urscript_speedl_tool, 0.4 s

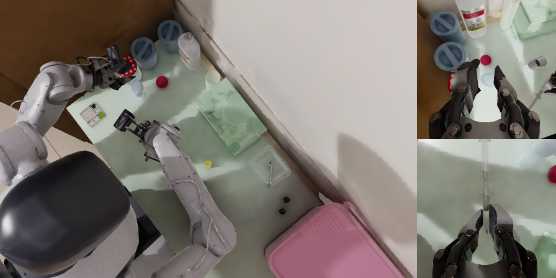R -221 1366 250, -38 87 33, 55 -7 83, 9. L -255 1249 416, 75 59 30, 37 1 -93, 21. Camera 1471, 0 99 16, 100 0 0

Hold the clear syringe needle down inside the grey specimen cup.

speedl(in_tool([0.001, 0.057, -0.078, -0.19, 0.68, 0.18]), a=5) # right
rq_move(255) # right
speedl(in_tool([0.020, 0.032, -0.001, -0.11, 0.07, -0.01]), a=5) # left
rq_move(212) # left
